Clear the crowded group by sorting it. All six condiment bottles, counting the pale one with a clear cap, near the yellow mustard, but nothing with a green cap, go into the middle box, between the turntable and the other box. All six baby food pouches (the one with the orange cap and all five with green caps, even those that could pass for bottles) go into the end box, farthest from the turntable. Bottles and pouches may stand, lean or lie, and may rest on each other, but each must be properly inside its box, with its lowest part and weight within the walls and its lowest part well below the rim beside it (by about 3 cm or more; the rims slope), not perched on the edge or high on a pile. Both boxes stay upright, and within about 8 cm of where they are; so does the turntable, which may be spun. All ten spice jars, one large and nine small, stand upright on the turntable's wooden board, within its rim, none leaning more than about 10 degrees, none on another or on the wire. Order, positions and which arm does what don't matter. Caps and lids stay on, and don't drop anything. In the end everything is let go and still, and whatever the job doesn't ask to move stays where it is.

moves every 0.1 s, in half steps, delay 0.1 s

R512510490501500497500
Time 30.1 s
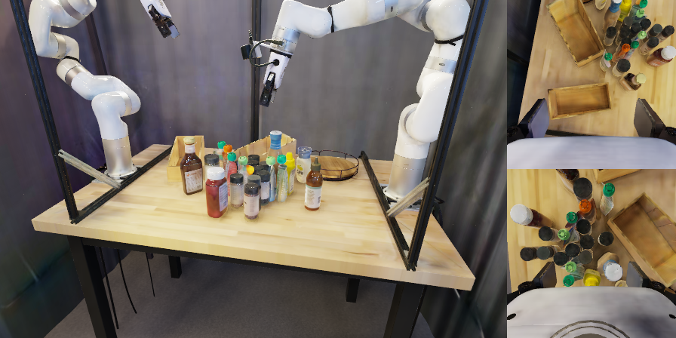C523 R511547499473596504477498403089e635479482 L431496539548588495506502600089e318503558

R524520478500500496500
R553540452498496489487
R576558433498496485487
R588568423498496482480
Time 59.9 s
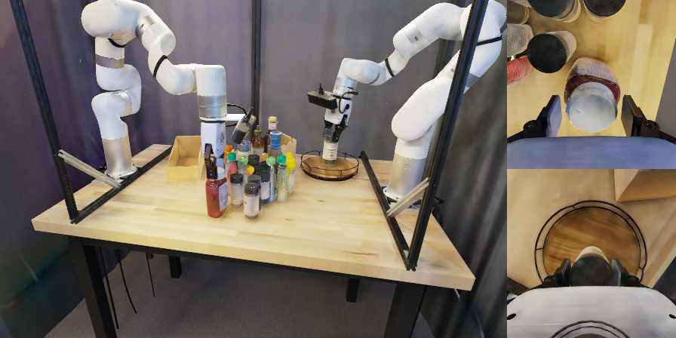C523 R579589542481598494533501406054e653484469 L473591457501600500518500598065e393485516

R502504499500500500514 L498504501501500502460
R500502500500500500512 L500500500500500500460
L500500500500500500460
L500500500500500500460
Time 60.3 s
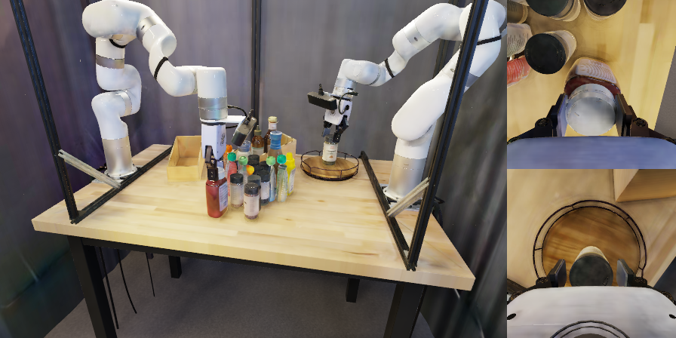C523 R579590542481598494533501406066e653483470 L473592457500600500518500598051e394485516

L500500500500500500460
R498480501 L503482498
R496458505 L507464496
R492430505 L511430491
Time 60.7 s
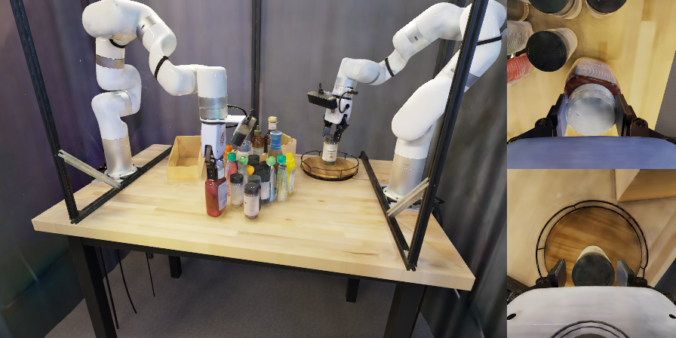C523 R579586542481598493533500406066e654484468 L473589457499600501518499598051e393485516

R492416498503504501500 L511410491
R467432467504518500500 L511392491497500495490
R445456435503528498500 L509384492
R430484405503534493500 L509374504497502495490
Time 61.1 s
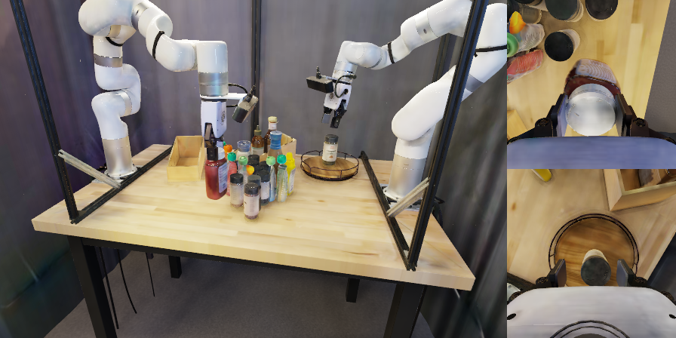C523 R575574537481598495522500402066e658487464 L473573457499600501518499598051e390483518

R420500397503542493500 L509372518498506497490
R415512393502538492500 L513392554498512497490
R414516394502540492500 L518412581498518497490
R413518392501540490500 L519444611499520498490
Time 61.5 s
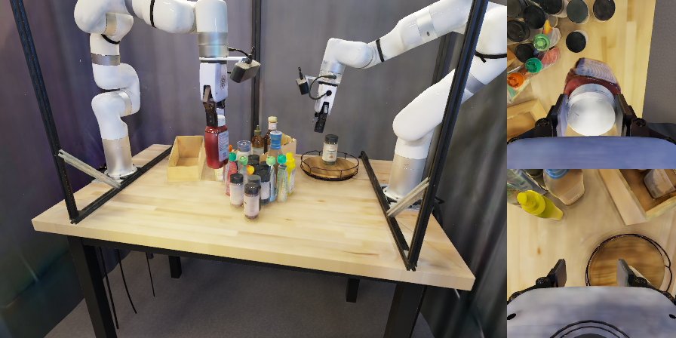C523 R558573516484599501487499401066e656487461 L474551465500600501527499596051e385481522

R413518392501540490500 L521464622499524498490
R410516391499540491500 L519484630500524500490
R412516390498540494500 L521492626499524498490
R409516390497540495500 L522496628499524498490
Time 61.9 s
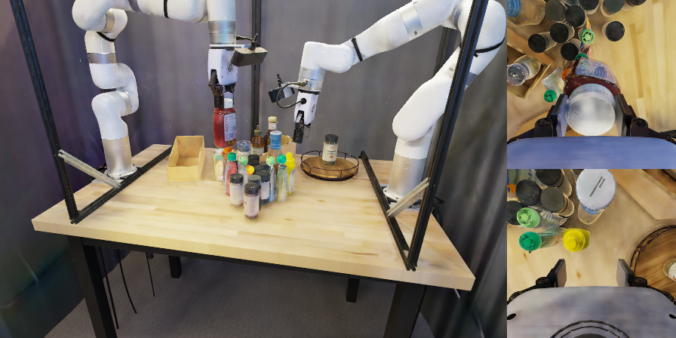C523 R539577495491599505452500412066e644483465 L478545490500600501546500589051e380479527

R409516387496540493500 L521496626500524500490
R406516385494542494495 L521496626500524500490
R404514379491538496495 L522496628500524500490
R408520378489540498500 L520504629500524500490
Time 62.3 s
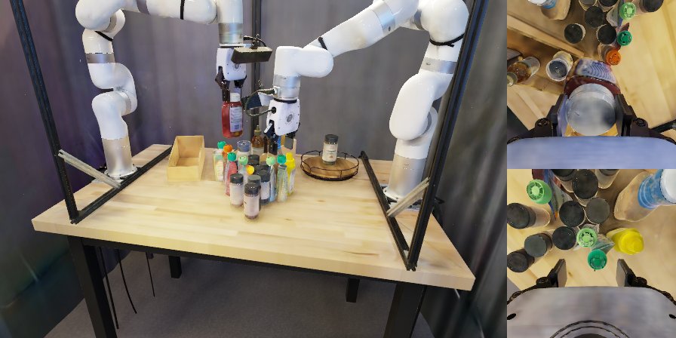C523 R520580474496600507424502435064e623481478 L483545516500600500565500576051e378479531

R410526377488540496500 L519512628499524498490
R425544396488536496500 L516530608498520501490
R435558423489532498500 L512544590498514501490
R463554464495520496500 L511542555500510500490
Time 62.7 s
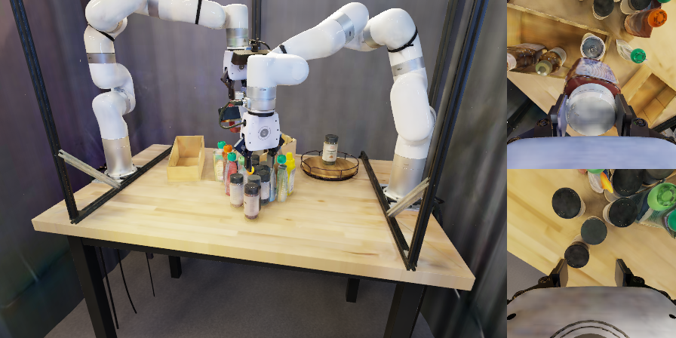C523 R504586451499600501408499460062e598488494 L487549541500600500578500563051e380479533

R483544485498506497500 L508532531
R493522500 L504516507
R500508500 L499504503
hold
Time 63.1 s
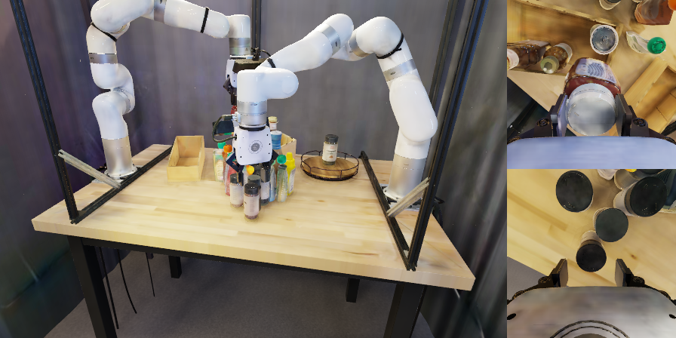C523 R500593447500600500406500466062e590493494 L488555546500600500579500561051e383480533

hold
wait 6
R501502502500506500500 L498516504500502500490
R499504503500510500500 L494532506500504500490
R500508504500512500500 L490560504
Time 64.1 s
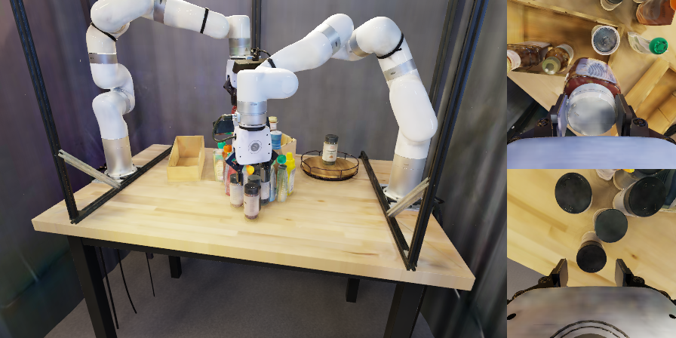C523 R500593448500600500405500469062e590493494 L488556547501600500580499560051e383480533

R499510503500512500500 L492578503
R502516503500510500500 L491592501
R501520502500510500500 L491596501
R502522503502512499500 L493592500
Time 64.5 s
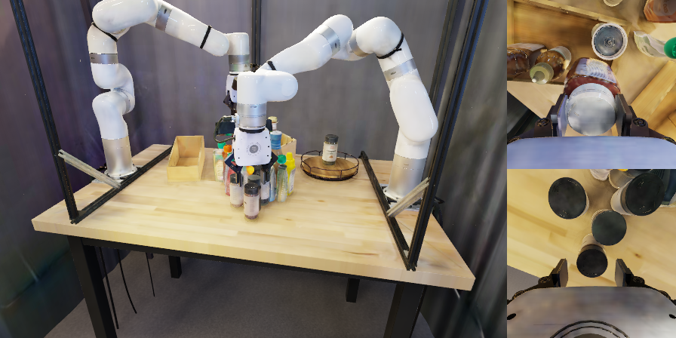C523 R500595449499600500403499477062e589493494 L488571547502600500580499560051e384480533

R500520504500510500500 L496588500
R501516502 L498568501
R503514501 L496550500
R502510499 L500530500
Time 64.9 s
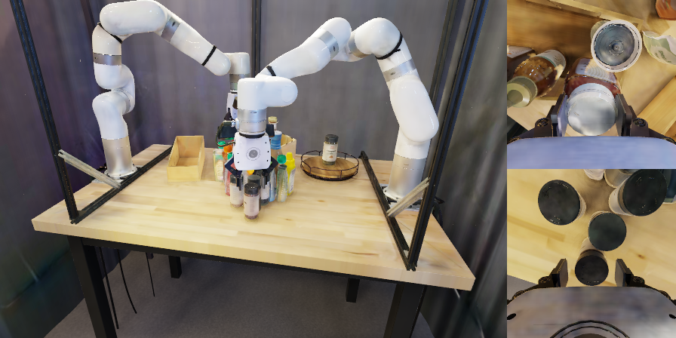C523 R499599449499600500402499483062e588494494 L488587547501600500580499560051e390482533

R502508499 L500522500
R502506499502500499460 L503512501500500500514
R501504497501500497460 L500506500500500500514
R501502497499500498460 L497502499501500502512
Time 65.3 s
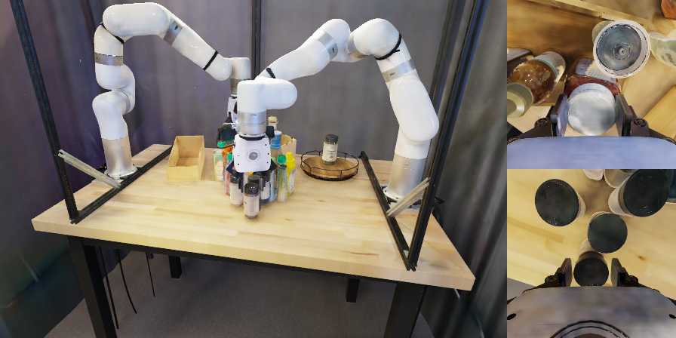C523 R500600449500600501402500482043e588495494 L489589547501600500580499560060e391482532

R500502500498502501460
R502500499500500500460
R503502498500500500460 L499504498
L499504498
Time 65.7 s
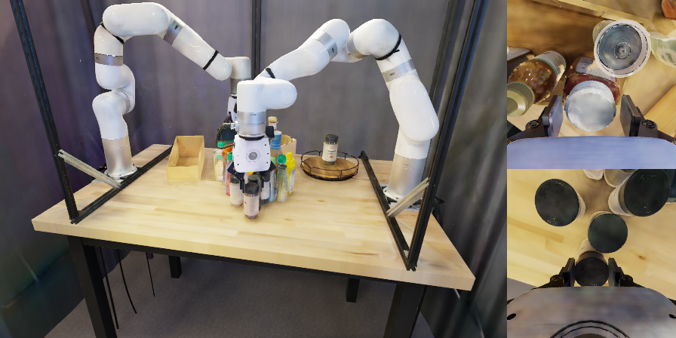C523 R499600449500600500401500483043e588495494 L489589547501600500580499560063e391482532

hold
hold
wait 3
R499482498
R496462498
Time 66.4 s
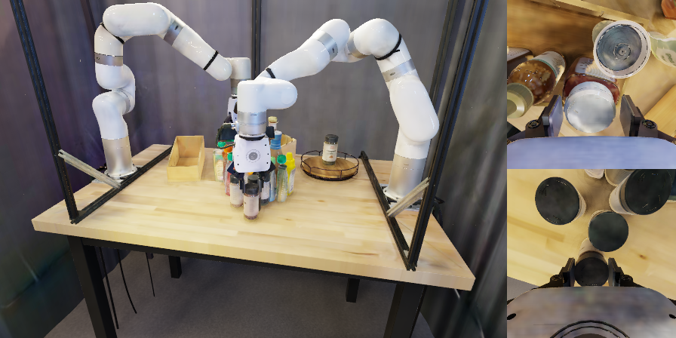C523 R500600449500600500401500483043e588494494 L489590547500600500580500560063e392482532

R488428496
R488406496
R486396497
R487396499
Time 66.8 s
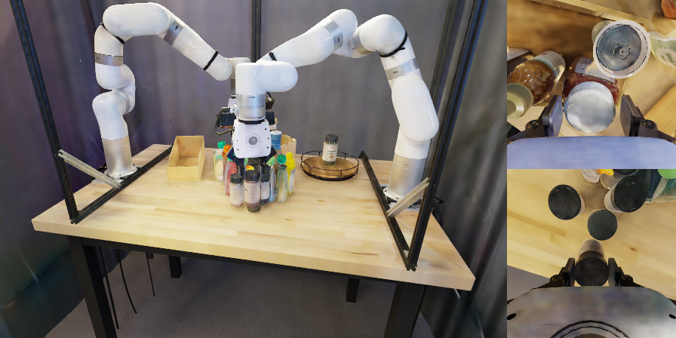C523 R500586449501600500401501483043e592491492 L489590547500600500580500560063e392482532

R490398499
R493398500
R503408512
R512418523
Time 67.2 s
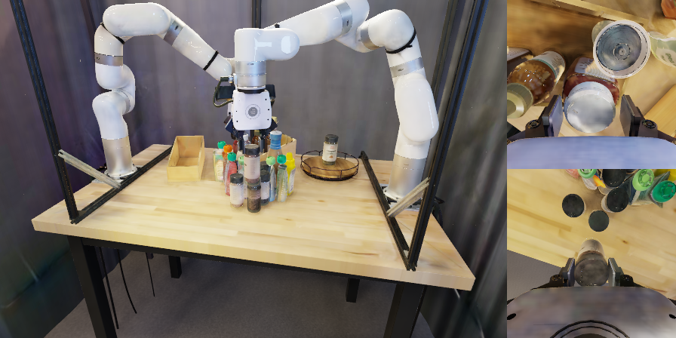C523 R500567449501600500401501483043e598488490 L489590547500600500580500560063e392482532

R542440559
R565458587
R576478606
R579490606
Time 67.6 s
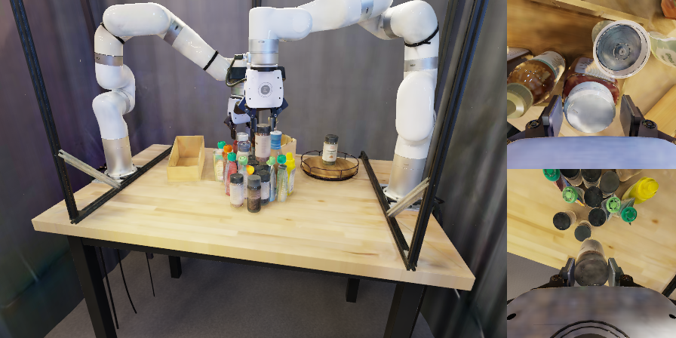C523 R510557462500600498402500482043e613482486 L489590547500600500580500560063e392482532

R581494612504504500490
R580496615
R579498613
R583498613
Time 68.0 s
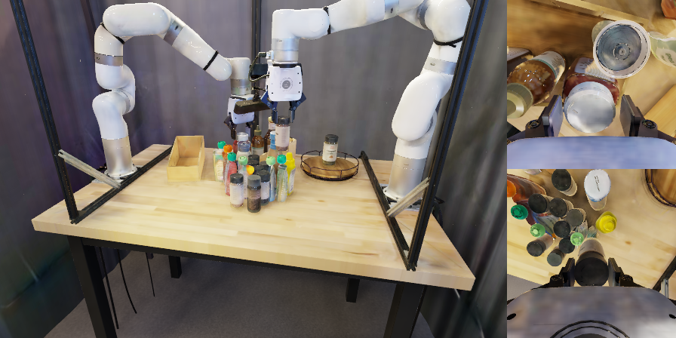C523 R526556484501600499402500481043e631480474 L489590547500600500580500560063e392482532

R582498611
R582496611 L501500502
R581498610 L504480502
R581498610 L506458501
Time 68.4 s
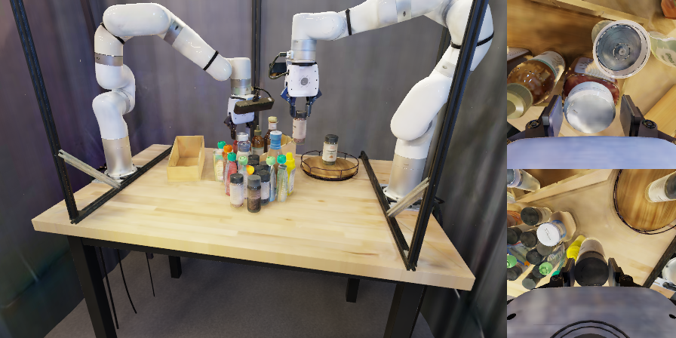C523 R546557510501600500402501482043e642482467 L488589547499600500580501560063e391482532

R582498607 L507426500
R582498607 L503408498
R581498605 L491424475500494496500
R582498607 L474450455500490496500
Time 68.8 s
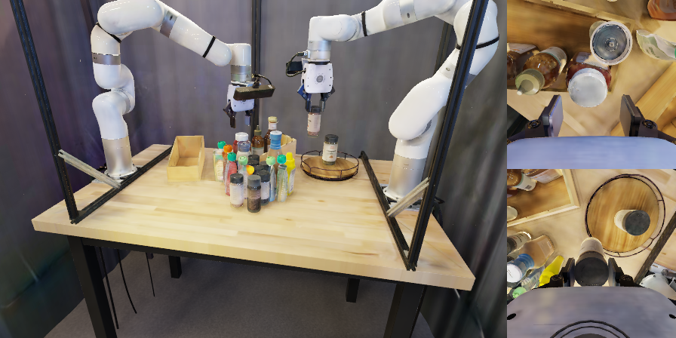C523 R561557530501600500402501482043e644482466 L488576546499600500579500561063e386481533

R579500606 L450498425499488498495
R579504606 L438532406498482501495
R574510598 L433552402499482503494
R566516589 L444550412500484500500
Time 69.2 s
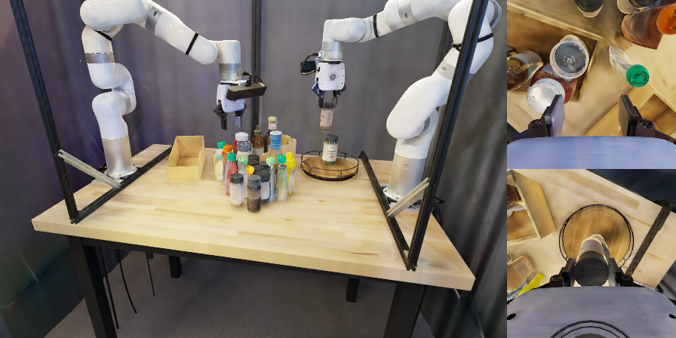C523 R578558552501600500402501482043e643482468 L478576530501600500570500571059e377479533

R542520559 L460536438498490501500
R520520532 L476522463499494503500
R506512513 L493508485
R502502506 L497502495
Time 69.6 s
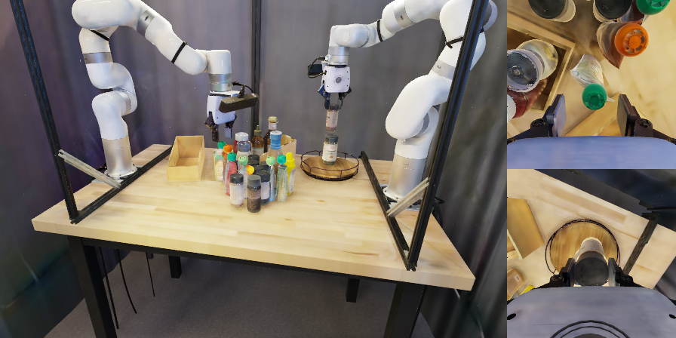C523 R585562562500600499401500483043e641481472 L472583519500600500565500576057e373478532

R499496503
R499496503
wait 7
R502516499 L500504500
R502534496 L500506500
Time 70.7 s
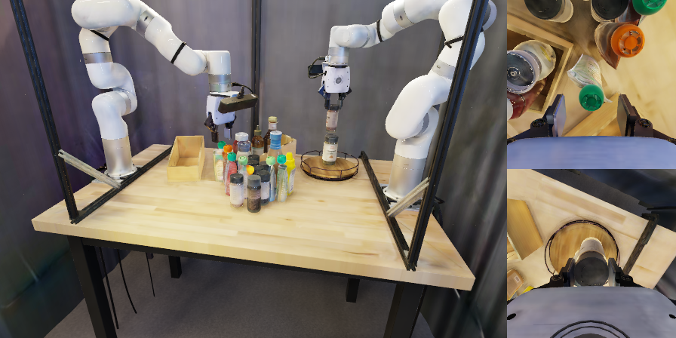C523 R585562563500600500401500483043e641480473 L471583518500600500565500576057e373478532

R505556492 L498512501
R503566493 L500516500
R505572492 L500518500
R503572493 L500516500
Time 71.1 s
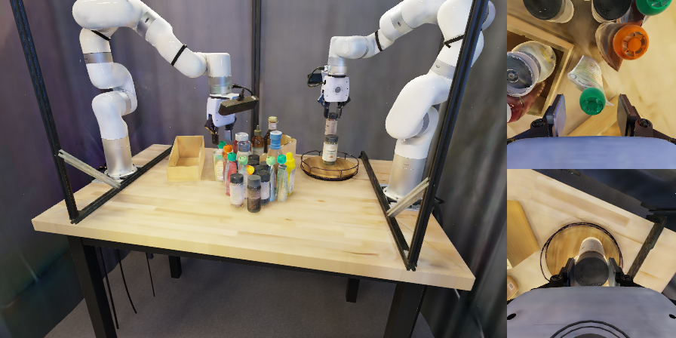C523 R585573563500600501401500483043e640480474 L472585518500600500565500576057e374478532

R503572493 L498514501
R501572494 L497512499
R502562496 L499510498
R501552497 L499510498
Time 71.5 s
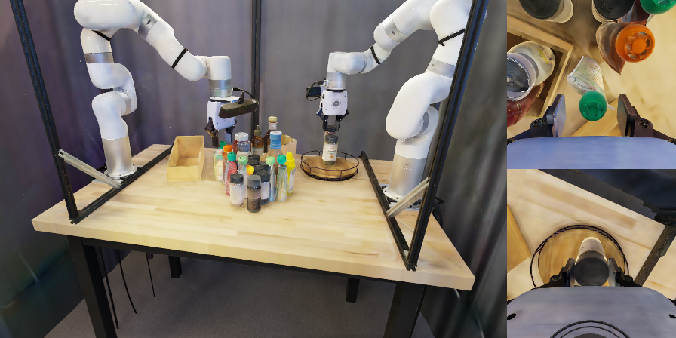C523 R585588563500600500401500483043e637479479 L472588519500600500565500576057e376479531

R499534498 L500508500
R499524498 L500506500
R498512501500500500514 L499504498502500499460
R501506497499500498514 L499502498502500499460
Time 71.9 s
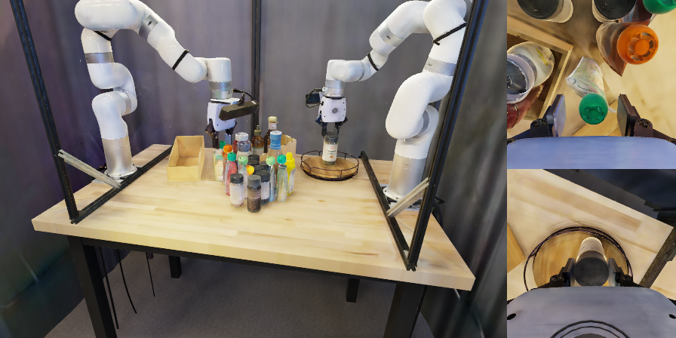C523 R585592563500600500401500483043e635479482 L472589519500600500564500576051e376479531

R501502497500500500513 L499502498500502500460
L500500500500502500471
L499500498500500500471
L499500498500500500471
